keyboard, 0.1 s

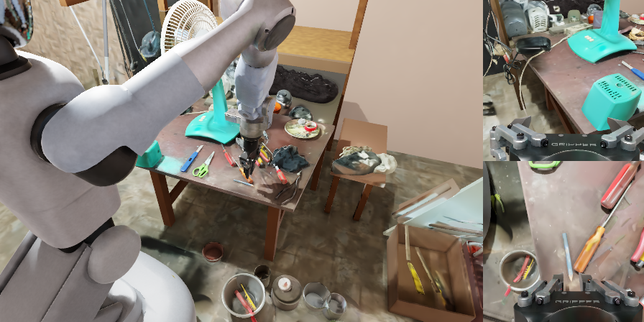R 27 713 766, -2 100 2, 53 -1 85, 22. L -550 629 898, 57 58 58, 70 2 -71, 103. Camera 766, 0 65 76, 100 0 0

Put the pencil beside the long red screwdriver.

R> a2 w1 q1
